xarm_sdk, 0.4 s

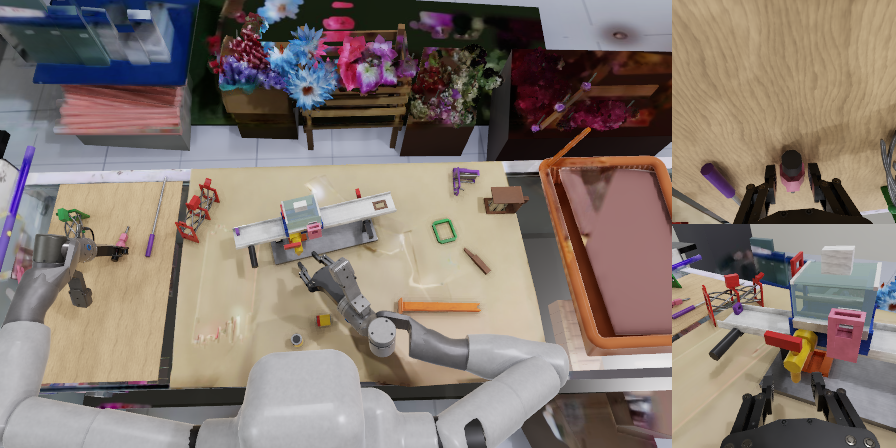R 392 20 106, 76 61 -21, 62 -79 -7, 36. L 473 527 22, 37 -6 -93, 16 99 0, 31. Camera 41 -40 1125, 40 -1 -92, -3 -100 -1
right.set_servo_cartesian([391.6, 19.6, 106.2, -161.5, -77.2, 20.0])
right.set_gripper_position(420)
left.set_servo_cartesian([472.5, 527.5, 22.0, 179.7, 22.0, 170.4])
left.set_gripper_position(369)

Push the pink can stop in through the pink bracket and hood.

right.set_gripper_position(422)
left.set_servo_cartesian([471.6, 527.4, 20.1, 179.7, 21.7, 170.4])
left.set_gripper_position(372)
